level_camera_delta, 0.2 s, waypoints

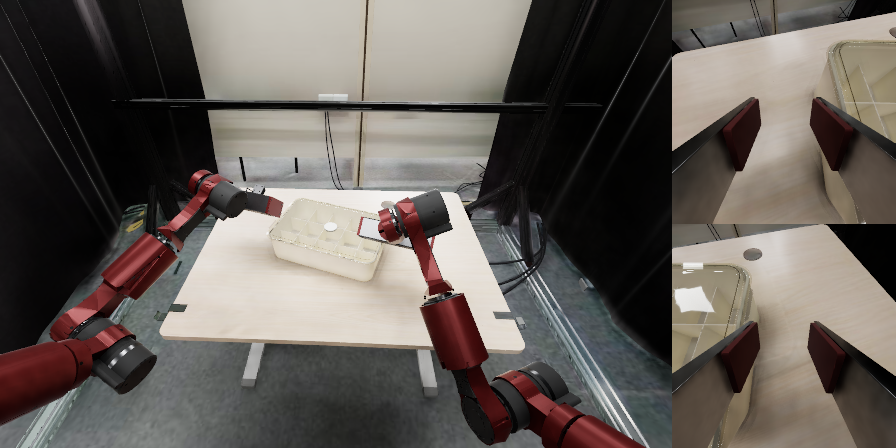R 160 544 604, 25 71 66, 94 -1 -35, 41. L -198 547 741, 25 71 66, 94 -1 -34, 41. Camera 636, 0 63 78, 100 0 0

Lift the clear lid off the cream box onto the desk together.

R497506504499500500501 L505506500500501500501
